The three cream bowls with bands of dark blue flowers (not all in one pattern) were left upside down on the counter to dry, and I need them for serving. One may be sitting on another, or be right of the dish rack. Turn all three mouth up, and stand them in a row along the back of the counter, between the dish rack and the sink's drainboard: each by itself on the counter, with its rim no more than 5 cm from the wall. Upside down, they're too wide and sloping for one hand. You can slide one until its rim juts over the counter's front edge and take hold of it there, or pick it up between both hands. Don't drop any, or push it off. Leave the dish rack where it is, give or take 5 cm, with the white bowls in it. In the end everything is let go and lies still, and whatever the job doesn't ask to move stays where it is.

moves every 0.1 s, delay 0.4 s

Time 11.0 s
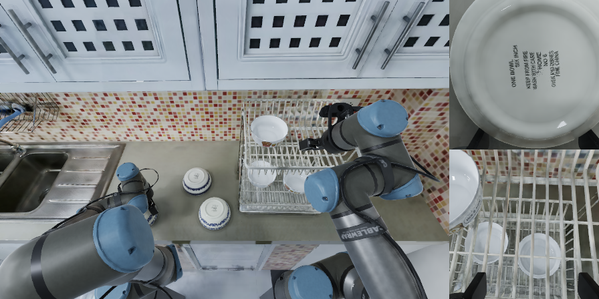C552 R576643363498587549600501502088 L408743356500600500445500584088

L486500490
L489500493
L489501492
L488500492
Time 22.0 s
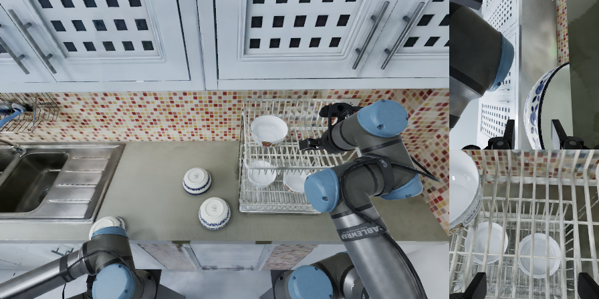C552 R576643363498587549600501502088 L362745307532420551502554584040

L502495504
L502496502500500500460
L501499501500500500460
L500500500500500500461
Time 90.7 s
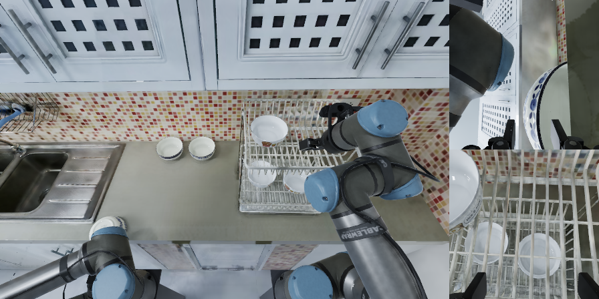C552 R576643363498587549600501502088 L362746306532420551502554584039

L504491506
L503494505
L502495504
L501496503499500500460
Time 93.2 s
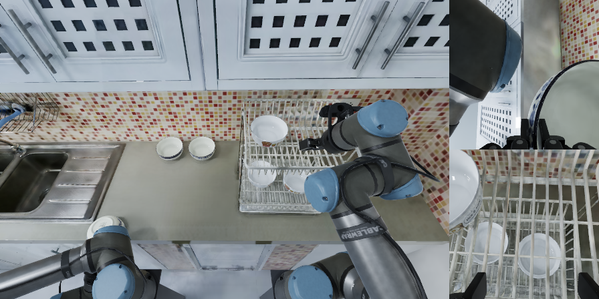C552 R576643363498587549600501502088 L364731310532420551502555584011

L500482499500500500492
L500483499501500500493
L500482500501500499493
L500482500501500500493
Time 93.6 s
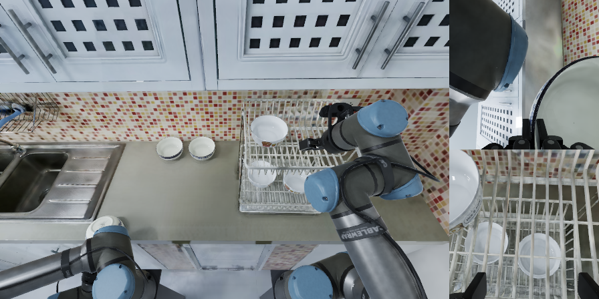C552 R576643363498587549600501502088 L364727310532421551502555584008

L500487500
L500494499
hold
hold
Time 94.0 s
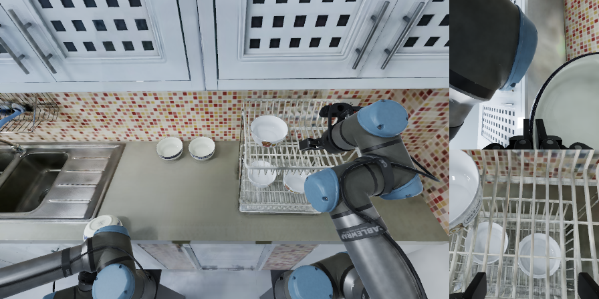C552 R576643363498587549600501502088 L364721310532420551502555584007

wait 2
L501499500500500501493
L503498500499499506493
L506497501499499513493
L509495501499500521493
L512494502500501527493
L514494501501502533493
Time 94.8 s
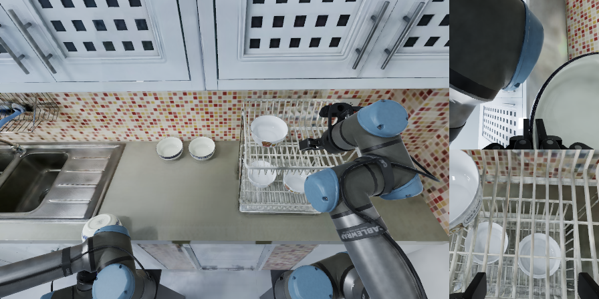C552 R576643363498587549600501502088 L364718310533421551501555584007

L515494500502503537493
L515494499504505541493
L514494498507507544493
L513494498510510546493
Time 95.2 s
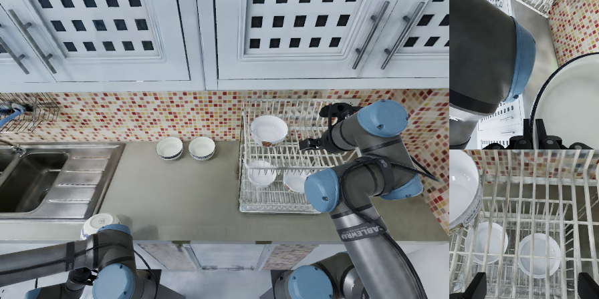C552 R576643363498587549600501502088 L368716311553433552486554583007

L510493496512513546493
L507492496513516546493
L504490496514519545493
L502488496515521543493
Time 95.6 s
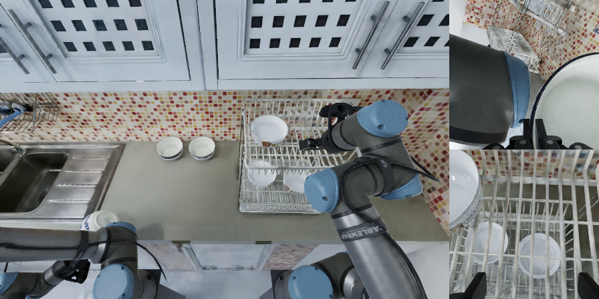C552 R576643363498587549600501502088 L373714310583468545467536587007

L500485496515522540493
L498484497514522537493
L497483498512522534493
L497482498511521530493
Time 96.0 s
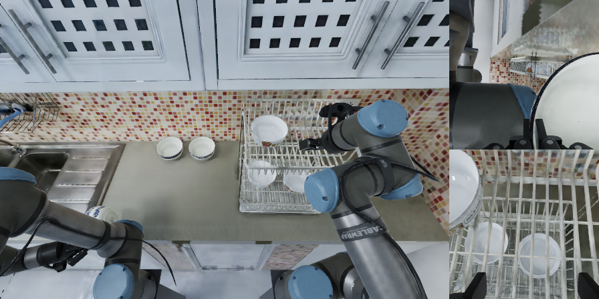C552 R576643363498587549600501502088 L376712309596511527472507596007

L498482499509519525493
L498484499507516520493
L499488500505512515493
L499492500503507509493
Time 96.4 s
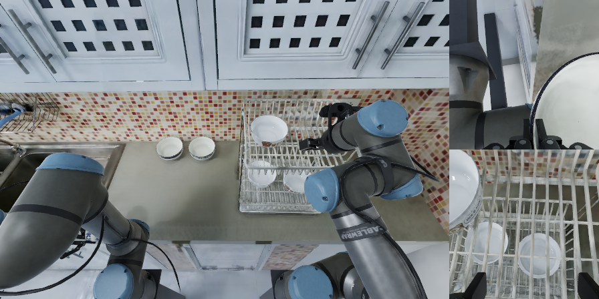C552 R576643363498587549600501502088 L375705308582557505507482598007

L499497501502503504493
hold
hold
hold
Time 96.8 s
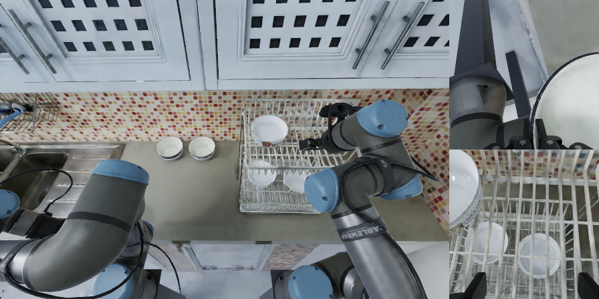C552 R576643363498587549600501502088 L375700307567575496529479594007

hold
L497501502
L490504506500502503493
L479508514500504506493
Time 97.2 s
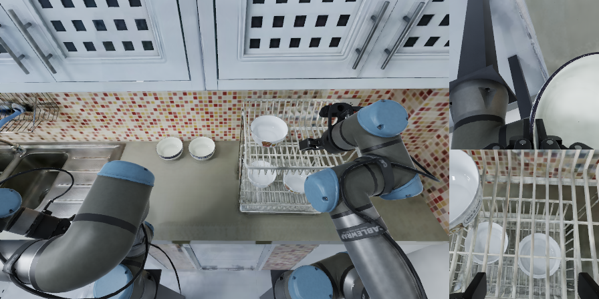C552 R576643363498587549600501502088 L375699307564577496532479592007

L468513523501506510493
L459517534503508512493
L453520545504510515493
L450522558505511516493
L450524570506512517493
L453525583508512518493
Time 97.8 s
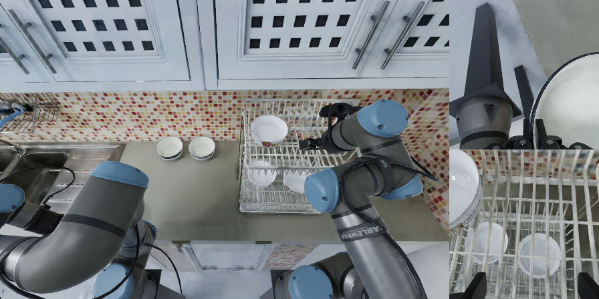C552 R576643363498587549600501502088 L366703313557582493538481590007

L460525596511513518493
L470525606513514518493
L483524612514515516493
L496523615514514515493
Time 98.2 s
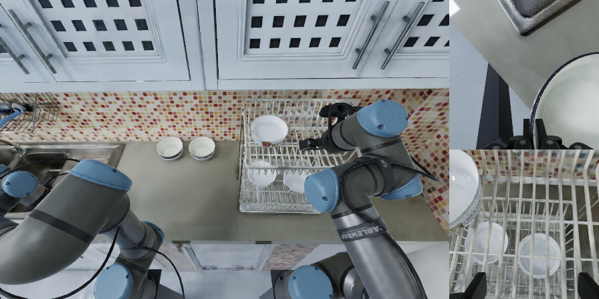C552 R576643363498587549600501502088 L348711335537593492554486583007

L508521615515514513493
L520519611515513512493
L529517603515513510493
L536515592515511508493
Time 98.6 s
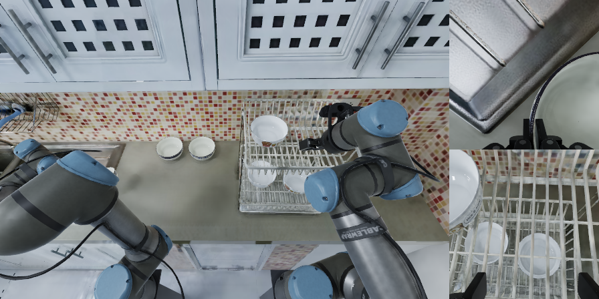C552 R576643363498587549600501502088 L337720373514599503571488569007

L537512577513510506493
L536510562511508504493
L529507546508507503493
L519505528505504502493
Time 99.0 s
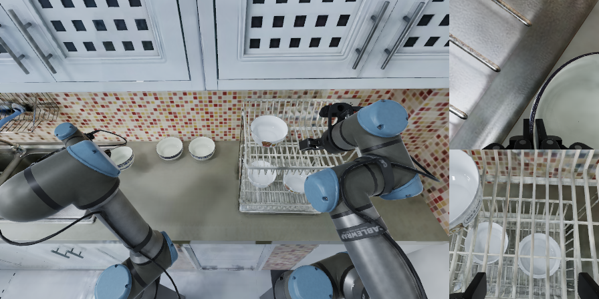C552 R576643363498587549600501502088 L342726409502598518582488556007

L508502512
L502500503
hold
hold
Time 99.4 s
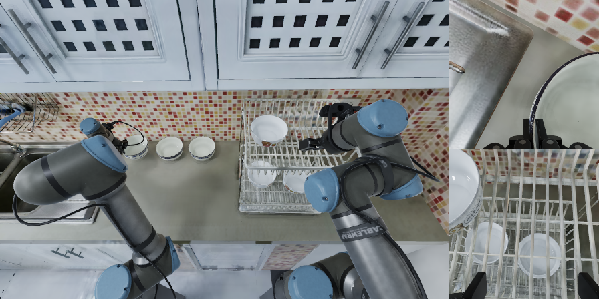C552 R576643363498587549600501502088 L354730434498595532589486544007

hold
L500506500
L500512500
L500517500499500500493
L500516500
L500512500
L499508500
